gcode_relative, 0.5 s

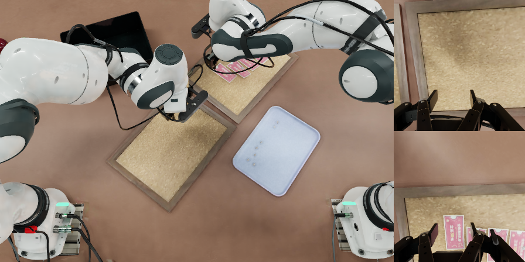R 553 -63 50, 1 -1 -100, 73 -68 1, 65. L 339 92 65, 0 0 -100, -75 66 0, 65. Camera -91 12 1038, 34 1 -94, 0 -100 -1

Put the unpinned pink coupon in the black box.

T1 G91 G1 X-0.5 Y0.0 Z-7.3 A0.0 B0.0 C0.0 S64.9
T2 G91 G1 X0.0 Y0.0 Z0.0 A0.0 B0.0 C0.0 S65.2
